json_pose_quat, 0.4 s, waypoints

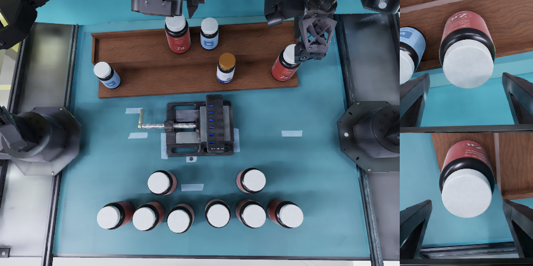R 204 -229 150, -1 0 -100, 100 -9 -1, 65. L 279 75 191, -1 1 -100, 14 99 1, 66. Camera -133 4 676, 22 3 -97, -1 -100 -3
{"right": {"position": [0.204, -0.229, 0.150], "rotation": [0.004, -0.739, -0.673, 0.006], "gripper": 0.065}, "left": {"position": [0.279, 0.075, 0.191], "rotation": [0.004, -0.073, -0.997, -0.003], "gripper": 0.066}}

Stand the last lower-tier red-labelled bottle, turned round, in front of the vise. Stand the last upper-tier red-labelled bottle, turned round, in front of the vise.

{"right": {"position": [0.204, -0.230, 0.128], "rotation": [0.004, -0.740, -0.673, 0.006], "gripper": 0.066}, "left": {"position": [0.277, 0.077, 0.169], "rotation": [0.005, -0.072, -0.997, -0.004]}}
